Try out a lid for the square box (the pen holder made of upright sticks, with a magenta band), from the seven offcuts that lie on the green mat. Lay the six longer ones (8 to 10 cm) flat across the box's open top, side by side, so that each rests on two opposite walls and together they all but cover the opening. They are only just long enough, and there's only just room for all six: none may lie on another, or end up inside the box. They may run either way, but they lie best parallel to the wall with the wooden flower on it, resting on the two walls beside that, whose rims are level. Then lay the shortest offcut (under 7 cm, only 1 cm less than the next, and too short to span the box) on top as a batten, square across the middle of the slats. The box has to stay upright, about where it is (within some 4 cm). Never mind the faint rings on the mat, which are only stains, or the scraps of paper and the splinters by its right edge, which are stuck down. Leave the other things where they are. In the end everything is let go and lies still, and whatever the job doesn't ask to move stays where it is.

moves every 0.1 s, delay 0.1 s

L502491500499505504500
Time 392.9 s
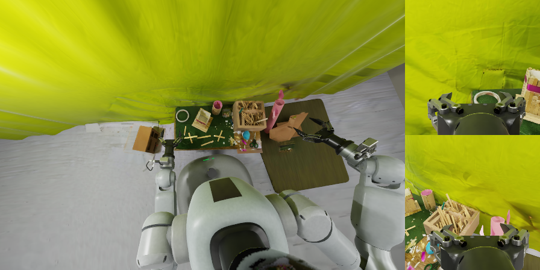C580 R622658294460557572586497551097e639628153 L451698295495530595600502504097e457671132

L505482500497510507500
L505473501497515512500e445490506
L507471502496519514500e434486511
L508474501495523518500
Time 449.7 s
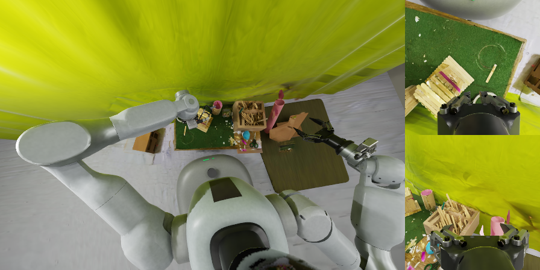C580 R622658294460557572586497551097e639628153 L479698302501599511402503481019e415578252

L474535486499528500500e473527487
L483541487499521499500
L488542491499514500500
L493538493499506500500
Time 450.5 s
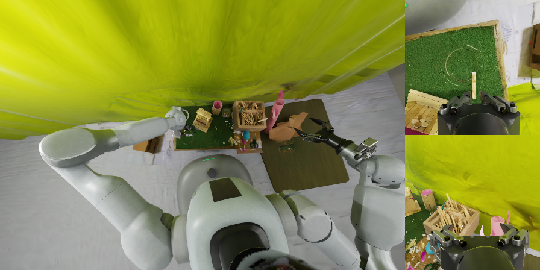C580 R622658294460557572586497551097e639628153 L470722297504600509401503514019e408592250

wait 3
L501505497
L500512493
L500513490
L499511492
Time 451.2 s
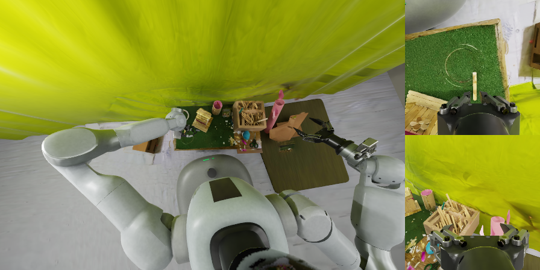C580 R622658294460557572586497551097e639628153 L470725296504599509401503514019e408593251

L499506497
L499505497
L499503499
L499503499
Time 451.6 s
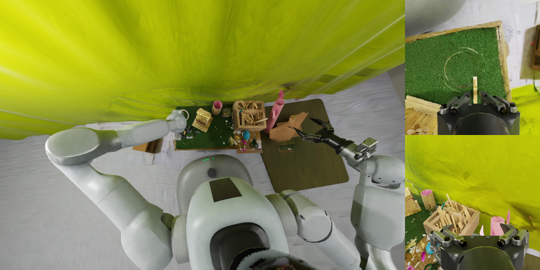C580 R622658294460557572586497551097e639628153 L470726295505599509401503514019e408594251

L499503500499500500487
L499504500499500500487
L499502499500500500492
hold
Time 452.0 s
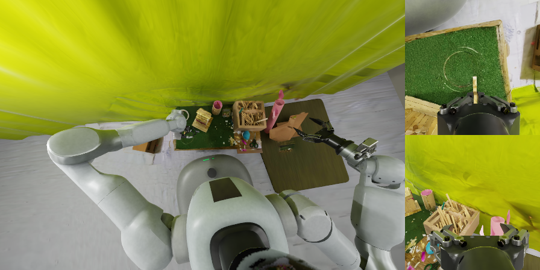C580 R622658294460557572586497551097e639628153 L470727295505599509401503514007e408594251

L500501498e503496502
L500501498e503496502
L500501498
L500501498
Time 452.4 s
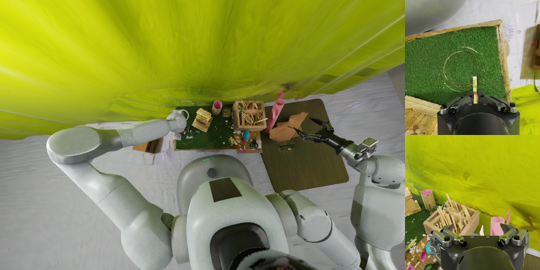C580 R622658294460557572586497551097e639628153 L470727295505599509401503514007e408593251

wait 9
L500487499
L500473499
L504454507501504500500
L509443510501507500500
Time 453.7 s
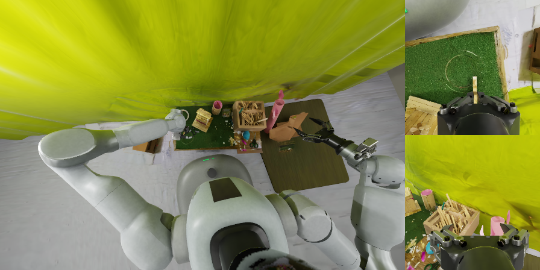C580 R622658294460557572586497551097e639628153 L470719293504600507401503516007e408588249

L517437515502513500500
L522437517502518500500
L534448522502520499500
L541460528503521499500
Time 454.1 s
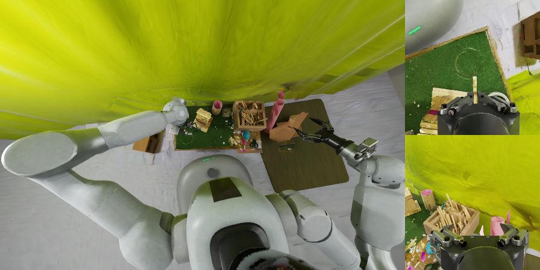C580 R622658294460557572586497551097e639628153 L478696298506600506408504538007e413575249

L540479529502512500500
L532491528502503501500e550473521
L531502525e544487521
L532502526
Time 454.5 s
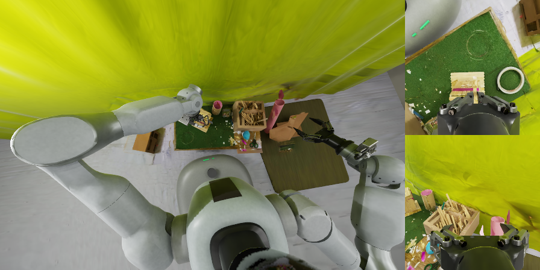C580 R622658294460557572586497551097e639628153 L494692306508600506412504548007e428567256

L524507521
L518511515
L508508509
L504504506
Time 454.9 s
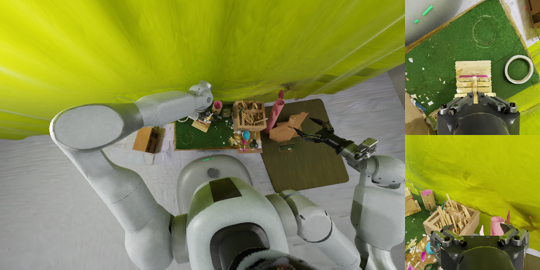C580 R622658294460557572586497551097e639628153 L501697311507600505412504548007e437568262

L502499506
L502498505e505497500
L502498504e505496500
L501498504
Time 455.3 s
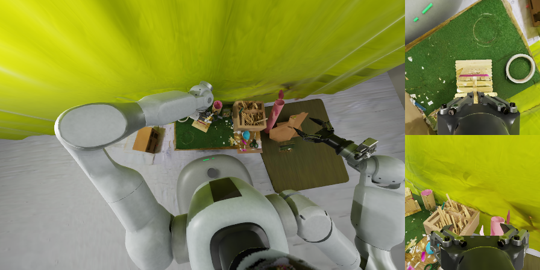C580 R622658294460557572586497551097e639628153 L501697311508600506412504548007e438568262

L501498503
L501498503
L501498503
L500498502
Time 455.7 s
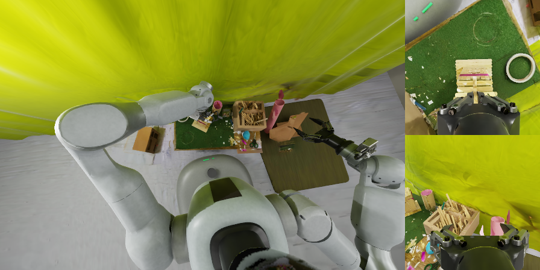C580 R622658294460557572586497551097e639628153 L501697312508599506412504548007e438568262

L500499502
hold
hold
hold
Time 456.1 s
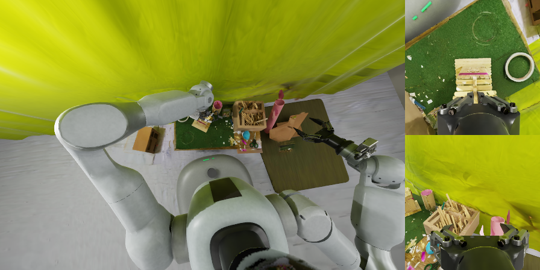C580 R622658294460557572586497551097e639628153 L501697312508599507412503548007e439568262

hold
L501500500500500500506
L501500500500500500506
L500500500500500500505
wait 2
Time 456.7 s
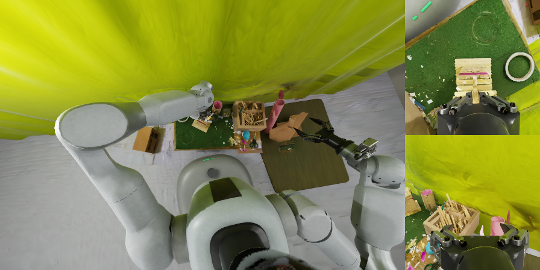C580 R622658294460557572586497551097e639628153 L501697312507599507412503548012e439567262

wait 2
L500494500
L500489500
L504475501504500498537
L507466501509500496537
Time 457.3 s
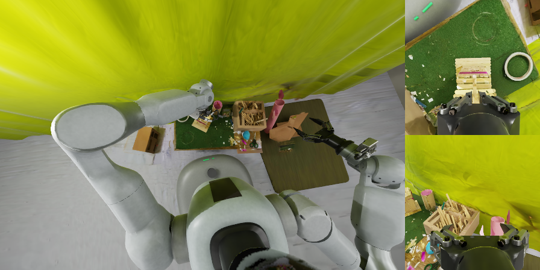C580 R622658294460557572586497551097e639628153 L501692313508599509412503547022e437565260

L512467501511501495527
L516475499510501495509
L510487497506501497500
L503496497
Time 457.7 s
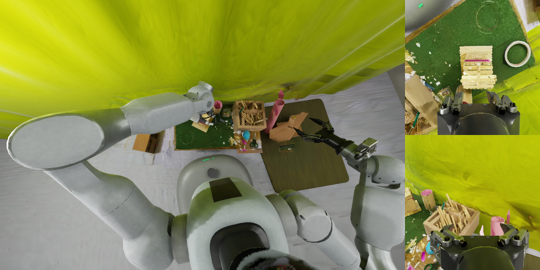C580 R622658294460557572586497551097e639628153 L506681314515596522412503548049e433560255

hold
hold
hold
hold
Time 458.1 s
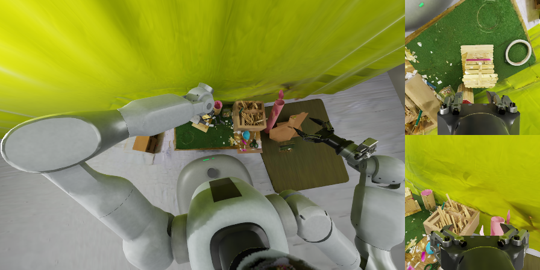C580 R622658294460557572586497551097e639628153 L506682314515596522412503548049e433559254

hold
hold
hold
hold
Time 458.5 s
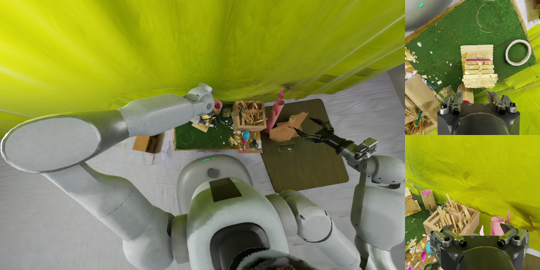C580 R622658294460557572586497551097e639628153 L506682314515596522413502548049e433559254

hold
hold
hold
hold
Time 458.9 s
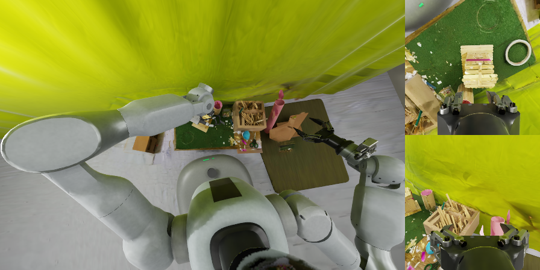C580 R622658294460557572586497551097e639628153 L506682314515596522413502548049e433559254

hold
hold
hold
hold
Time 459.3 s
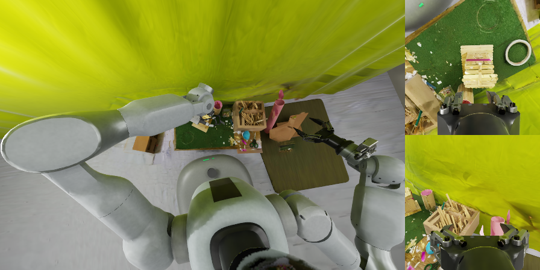C580 R622658294460557572586497551097e639628153 L506682314515596522413502548049e433559254

done
